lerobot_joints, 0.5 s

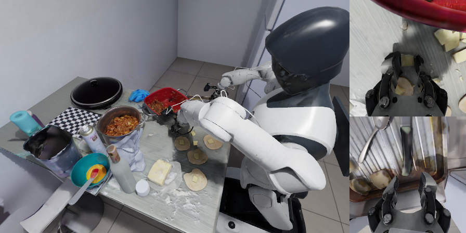R joints -46 -6 23 -73 -1 -7 38, 360 -605 93, 33 -2 -94, -5 -100 0, 49. L joints 140 88 -130 -88 -65 21 -21, 495 -2 274, 38 -18 -91, -42 -91 0, 29. Camera 265 591 1045, 25 -65 -71, -93 -36 0
{"right_j1.pos": -46.3, "right_j2.pos": -5.5, "right_j3.pos": 22.7, "right_j4.pos": -73.3, "right_j5.pos": -1.4, "right_j6.pos": -7.4, "right_j7.pos": 38.1, "right_grip.pos": 41, "left_j1.pos": 140.1, "left_j2.pos": 88.4, "left_j3.pos": -129.8, "left_j4.pos": -88.3, "left_j5.pos": -65.1, "left_j6.pos": 21.2, "left_j7.pos": -21.1, "left_grip.pos": 24}

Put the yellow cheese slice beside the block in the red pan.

{"right_j1.pos": -46.3, "right_j2.pos": -5.5, "right_j3.pos": 22.7, "right_j4.pos": -73.3, "right_j5.pos": -1.4, "right_j6.pos": -7.4, "right_j7.pos": 38.1, "right_grip.pos": 42, "left_j1.pos": 132.6, "left_j2.pos": 84.8, "left_j3.pos": -131.4, "left_j4.pos": -94.9, "left_j5.pos": -66.4, "left_j6.pos": 22.5, "left_j7.pos": -23.2, "left_grip.pos": 0}
